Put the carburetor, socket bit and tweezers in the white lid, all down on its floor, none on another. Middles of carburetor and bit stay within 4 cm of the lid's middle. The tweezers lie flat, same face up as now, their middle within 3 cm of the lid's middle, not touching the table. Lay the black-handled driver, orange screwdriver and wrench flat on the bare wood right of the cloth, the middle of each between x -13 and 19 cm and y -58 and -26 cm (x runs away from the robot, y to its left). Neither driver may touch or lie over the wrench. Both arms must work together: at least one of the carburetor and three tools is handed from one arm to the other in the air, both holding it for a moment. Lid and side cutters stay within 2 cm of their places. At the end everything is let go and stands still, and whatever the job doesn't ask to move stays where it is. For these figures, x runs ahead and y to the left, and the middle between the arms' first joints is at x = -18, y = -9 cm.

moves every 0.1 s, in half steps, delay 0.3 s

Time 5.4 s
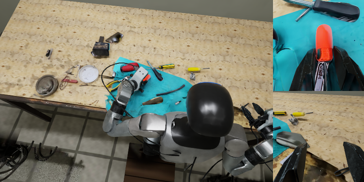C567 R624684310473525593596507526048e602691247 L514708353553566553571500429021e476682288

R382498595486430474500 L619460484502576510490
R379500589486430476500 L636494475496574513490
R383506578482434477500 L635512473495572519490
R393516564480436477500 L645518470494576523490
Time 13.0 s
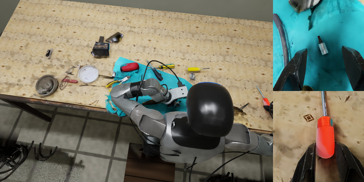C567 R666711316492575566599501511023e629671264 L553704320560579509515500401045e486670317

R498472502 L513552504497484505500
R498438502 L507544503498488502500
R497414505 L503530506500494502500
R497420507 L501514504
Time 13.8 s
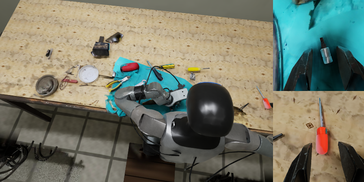C567 R667698316493576565599500511034e630665262 L556713321558580514523500403030e488676316

R498496502 L499504496
R498496502 L499504496
R498496502 L499504496
L497504496
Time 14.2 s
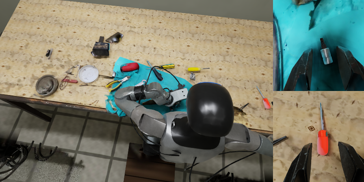C567 R666696316492575565599501511034e631664262 L556713321558580514523500403030e488676316

L498502498
L498502498
L498504498
R491500497 L498502498500500502471
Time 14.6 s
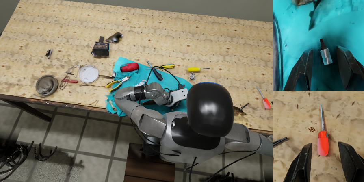C567 R666695316492575566599501511034e631664262 L556713321558580514523500403030e489677316

R481500497 L498500498500500502471
R463500496498508500500 L497500496498500502485
R448502494499516504500 L497500496498500500491
R436498490497524507500 L500500498500502500491
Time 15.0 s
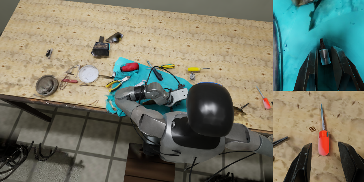C567 R665695316491575566599502511034e630664261 L556713321558580514523500403013e489677315

R431492487497526507500 L500500498500500500491
R422496481499528506500 L500490498
R419502477501530506500 L500482498
R436508480500526502500 L494440503499500492491
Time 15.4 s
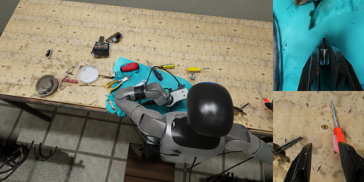C567 R656696314496576565600504502034e628668255 L556713321558580514523500403010e489676316

R458508489500522498500 L489404510497500484491
R477510494500518498500 L475402520497498480491
R481512495500514500500 L469422521494498479491
R479510497500510502500 L461448531497496480491
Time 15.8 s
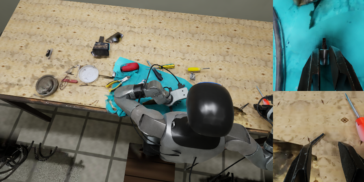C567 R644696312504576565599507486034e623675252 L554708321558581514523500403010e487673316

R482508501502512502500 L456462542503494483491e451474437
R484510499503514504500 L450472551508492485491e454474433
R484512499501516504500 L446478554510492484491
R486512498500518502500 L435478561511488482491
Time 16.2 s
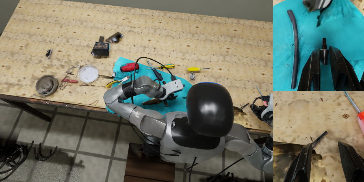C567 R641697311511575565597505478034e622676250 L547698323565576509525490404010e478665309

R484512499501518504500 L419476574513484484491
R480514499503522504500 L394470595520472485491
R478514502502528502500e486490466 L375468604520466487491
R476522502502538500500e484492462 L359472601519452491491
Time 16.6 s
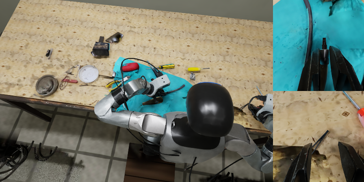C567 R639697311518575564595504468034e621676249 L536698329569571510531483406010e471662296

R473524507506546499500 L352472600519444493491
R475530508508556499500 L344478585516434497491
R476538500504564497500 L340480577512430502491
R479534497501554496500e471544521 L339484565509424505491
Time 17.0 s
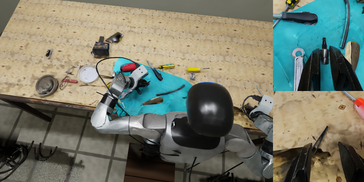C567 R637700311532574559587501451034e618677246 L514697343570565530551484416010e469662287

R487526492499542494500e478530516 L338486559507420507491
R493514493497522496500 L340488549502418510491
R495508497500512500500 L343486544500418512491
R498504498 L345486542496418513491
